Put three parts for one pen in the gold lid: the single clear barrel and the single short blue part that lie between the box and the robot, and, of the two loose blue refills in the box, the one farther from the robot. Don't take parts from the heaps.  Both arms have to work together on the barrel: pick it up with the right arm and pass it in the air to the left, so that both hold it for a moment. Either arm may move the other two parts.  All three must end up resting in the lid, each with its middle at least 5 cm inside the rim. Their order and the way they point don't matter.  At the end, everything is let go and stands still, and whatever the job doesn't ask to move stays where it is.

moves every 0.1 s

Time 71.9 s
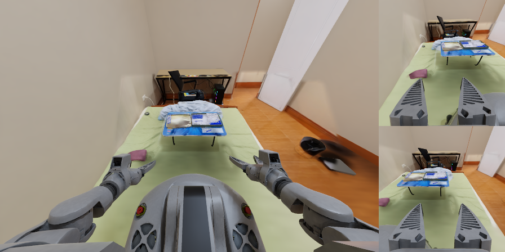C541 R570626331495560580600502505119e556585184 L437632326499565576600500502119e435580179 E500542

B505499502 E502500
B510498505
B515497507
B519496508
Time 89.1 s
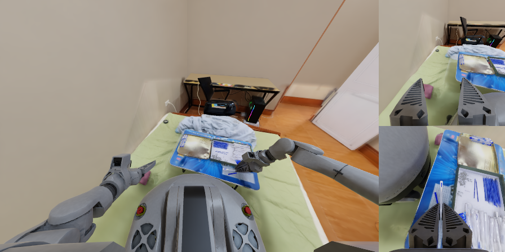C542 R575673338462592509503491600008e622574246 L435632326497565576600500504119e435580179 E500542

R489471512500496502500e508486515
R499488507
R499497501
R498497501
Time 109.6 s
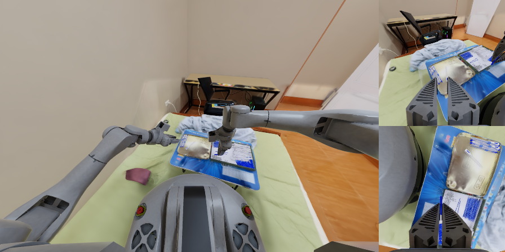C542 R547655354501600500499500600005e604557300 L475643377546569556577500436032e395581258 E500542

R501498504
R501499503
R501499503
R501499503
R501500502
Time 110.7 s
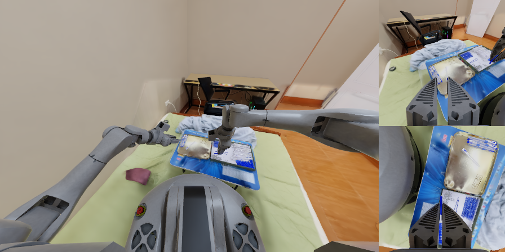C542 R547656357502600501501499600005e602558301 L475643377546569556577500436032e395581258 E500542

R488513519500502500500e481508511
R483517523500503501500e475510513
R478519526501503501500e470511514
R475521527501503501500e465512514
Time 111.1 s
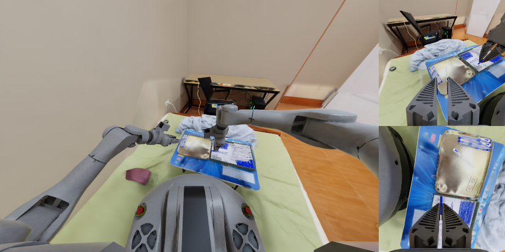C542 R541663367502600502506498600005e592561306 L475643377546569556577500436032e395581258 E500542

R472522526500503501500e460513513
R471522524500504501500e457513511
R469523520500504501500e455512509
R469522517500504502500e455511506
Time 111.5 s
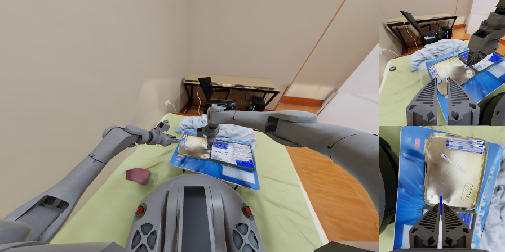C542 R531671377502600502513497599005e576566310 L475643377546569556577500436032e395581258 E500542

R469520514500504502500e456510503
R471519510500504501500e457509501
R472517506500504501500e459507499
R475514503500504501500e465506497
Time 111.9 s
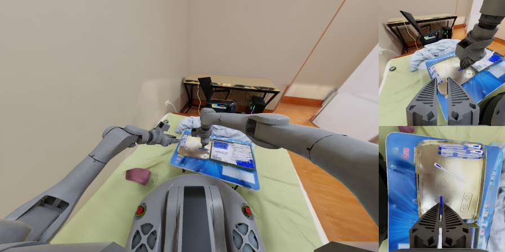C542 R522678381501600503520497598005e560568310 L475643377546569556577500436032e395581258 E500542

R480511500e472505496
R484509499500501501500e480503497
R490506500e487502498
R494503499e494501499
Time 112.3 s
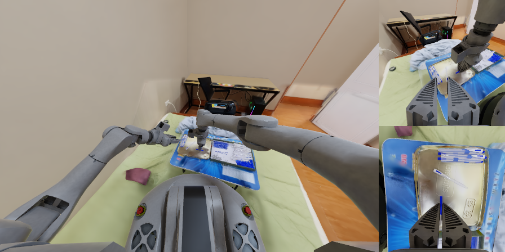C542 R518680381501600503522497597005e553569308 L475643377546569556577500436032e395581258 E500542

R497502499
hold
hold
hold
hold
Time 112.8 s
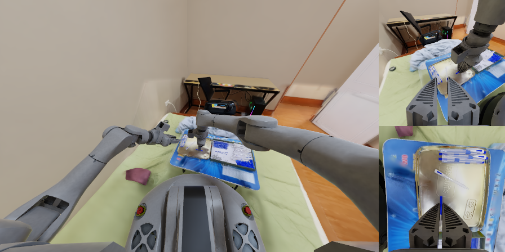C542 R517681381500600503522497598005e553570308 L475643377546569556577500436032e395581258 E500542

hold
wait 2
R500500500500501500524
R500500500500501500524
R501500500499500500514
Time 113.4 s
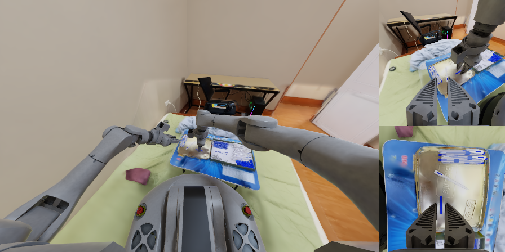C542 R517681381500600503522497597026e553570308 L475643377546569556577500436032e395581258 E500542

hold
hold
hold
hold
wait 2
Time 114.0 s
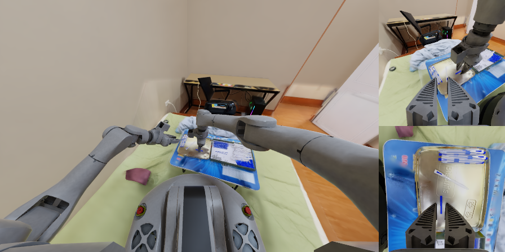C542 R517681381500600502522498597027e552569308 L475643377546569556577500436032e395581258 E500542

hold
hold
R500495500e505499502
R499482501e512493506
R501467502e520486511
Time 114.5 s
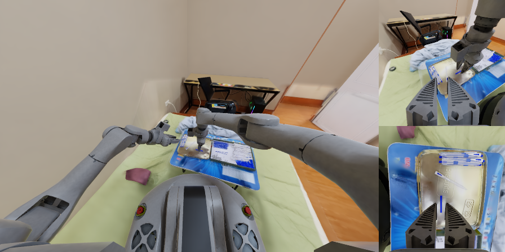C542 R516676381500600502521498598027e555568310 L475643377546569556577500436032e395581258 E500542

R502458501e525482512
R503460498e524482511
R503472497e518487507
R502487498e509494503
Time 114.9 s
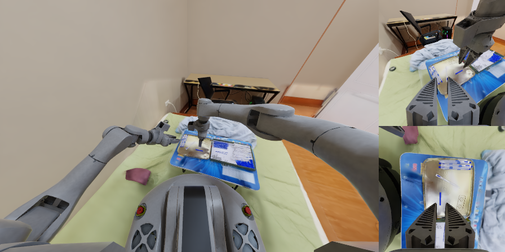C542 R517663381500600503521497598027e562562313 L475643377546569556577500436032e395581258 E500542

R501497498
R500500498
R500501498
R500501498
R499501498
R499501498
hold
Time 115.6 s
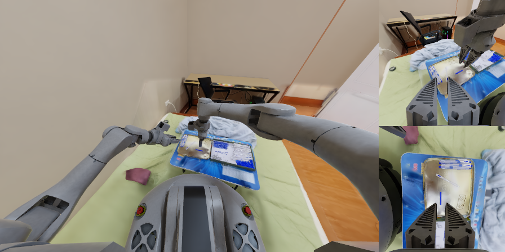C542 R517663380500600502522498598027e563561314 L475643377546569556577500436032e395581258 E500542

R512504502e509500500
R543511506500498499500e529498499
R579520508500496498500e552495495
R602523503498497499500e566490489
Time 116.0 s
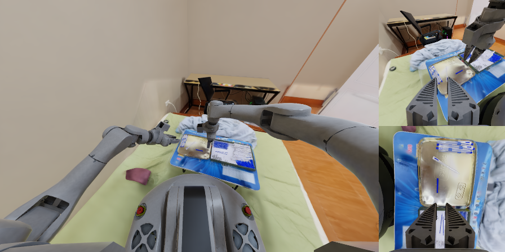C542 R538669381502600500519499598027e576560312 L475643377546569556577500436032e395581258 E500542

R606521493497498501500e568488482
R589515487498499503500e560488479
R558509487e540491483
R524502496e517496492
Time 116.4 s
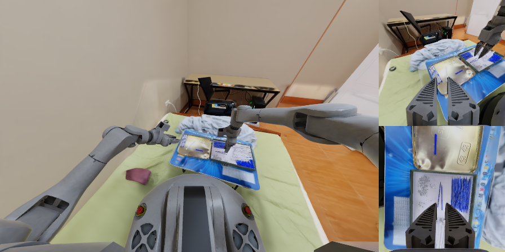C542 R568675377500600497518503598027e596557306 L475643377546569556577500436032e395581258 E500542

R505499500
hold
R499500502
R499500503
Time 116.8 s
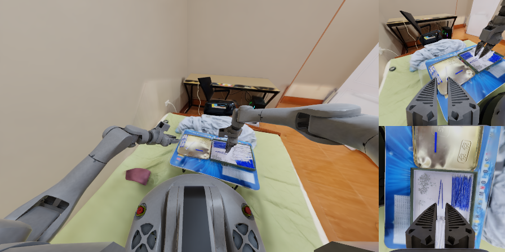C542 R568675376499600497518503598027e597556306 L475643377546569556577500436032e395581258 E500542

R499500503
hold
hold
hold
R501503502500500500487
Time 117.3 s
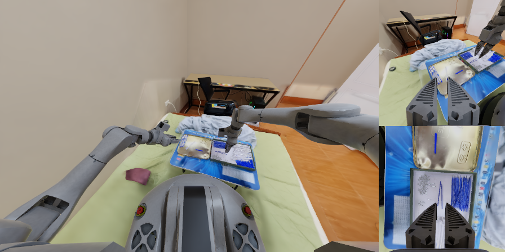C542 R568675377499600498517503598024e596557306 L475643377546569556577500436032e395581258 E500542

R501505503500500500487
R500507501499499500494
R500507501
R500506499
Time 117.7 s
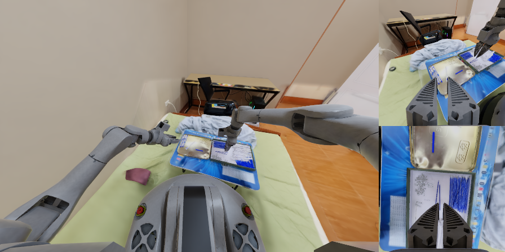C542 R568676379499600498517503599013e595558306 L475643377546569556577500436032e395581258 E500542

R500506497
R500506497
R501506498
R501506499
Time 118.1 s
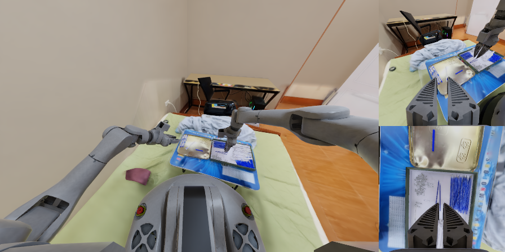C542 R568678378499600497517503599013e594559306 L475643377546569556577500436032e395581258 E500542

R501506499
R500506499
R500504499
R500504499
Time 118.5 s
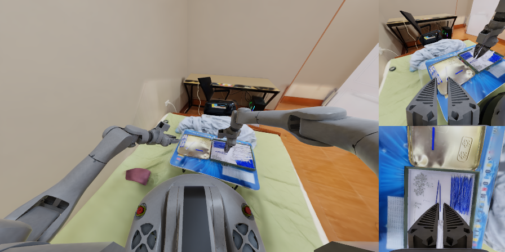C542 R568679378499600497517503599013e593560306 L475643377546569556577500436032e395581258 E500542

R500505500
R500506499
R500506499
R501506499
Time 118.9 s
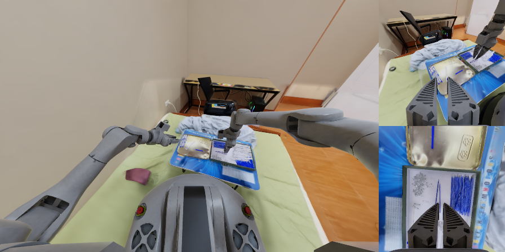C542 R568681378499600497517503599013e592561306 L475643377546569556577500436032e395581258 E500542

R500505499
R500503499
hold
R500502499
R500502499
R500502499
R500502499
R500502499
R500502499
R500502498
R500502498
R500502499
R500502499
R500502498
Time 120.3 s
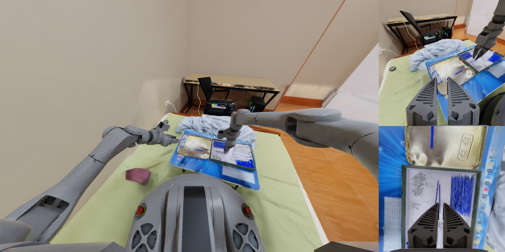C542 R568682379499600497517503599013e592561306 L475643377546569556577500436032e395581258 E500542

R500502498500500500493
R500502498500500500493
R500502499
hold
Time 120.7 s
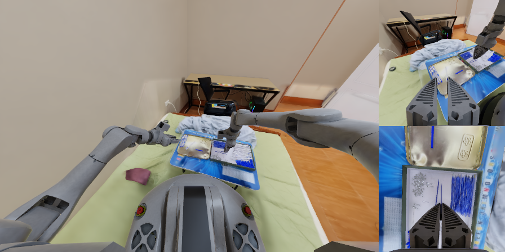C542 R568682379499600497516503599002e592561306 L475643377546569556577500436032e395581258 E500542

hold
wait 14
R498494500e502496501
R491475504e506486504
R485451507502501500500e511474507
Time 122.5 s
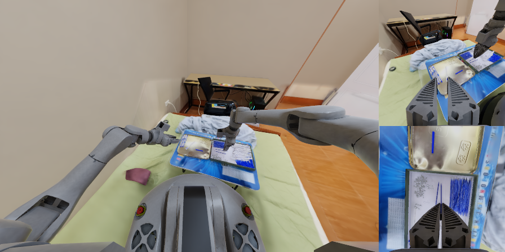C542 R566676380499600498516502599002e593557307 L475643377546569556577500436032e395581258 E500542

R481435507503501500500e515466507
R482431504503501500500e515464506
R485438500e511468504
R491458498501501499500e507478502
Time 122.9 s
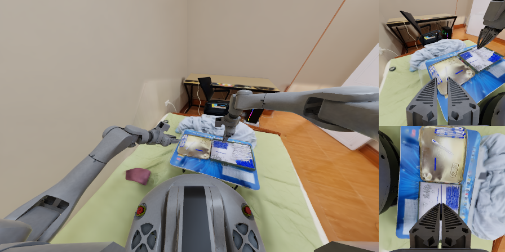C542 R559652381500600502516499599002e598546309 L475643377546569556577500436032e395581258 E500542

R496481498e503490501
R499495497
R500499497
R500500497
R500500497
R500500497
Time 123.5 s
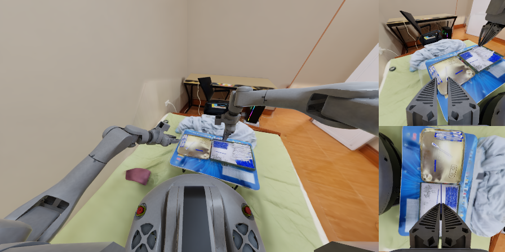C542 R559649381500600502517498599002e598544309 L475643377546569556577500436032e395581258 E500542

R500500498
hold
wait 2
R496505503e496504502
R485516512502501499500e484512507
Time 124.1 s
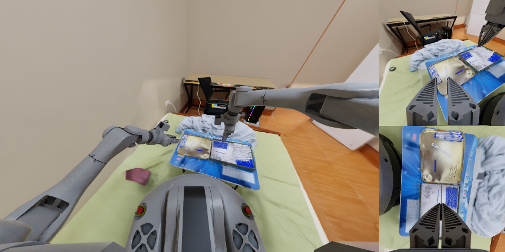C542 R557650382500600502518498598002e596545310 L475643377546569556577500436032e395581258 E500542

R470532520504501499500e467523512
R455545522505501499500e452532512
R443554516505501499500e441539509
R437557505504501499500e436541502
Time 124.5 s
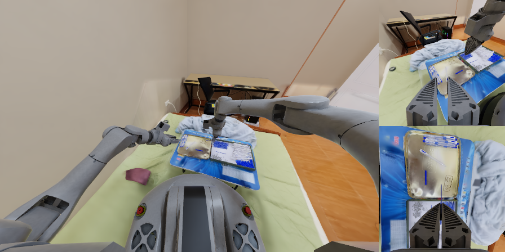C542 R540666391502599511520489597002e579556313 L475643377546569556577500436032e395581258 E500542

R440553494502502499500e439537495
R450544488501502500500e449530492
R465529488e468519492
R485514492e487509496
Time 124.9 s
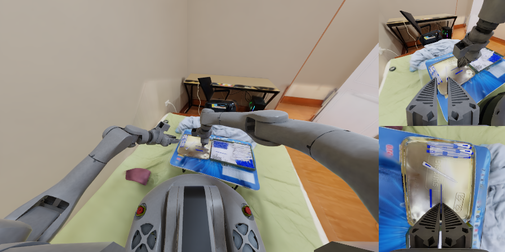C542 R523680387502599512522488597002e562566311 L475643377546569556577500436032e395581258 E500542

R496504498
hold
hold
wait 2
R500501501501500500520
